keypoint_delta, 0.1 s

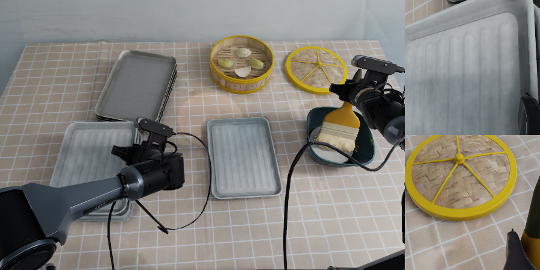R 411 574 480, 24 62 75, 95 0 -31, 29. L -175 630 310, -52 70 50, 80 60 -1, 6. Camera 727, 0 86 50, 100 0 0

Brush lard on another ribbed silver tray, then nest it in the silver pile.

R500474500527502489472502507 L500508500496496500505503500
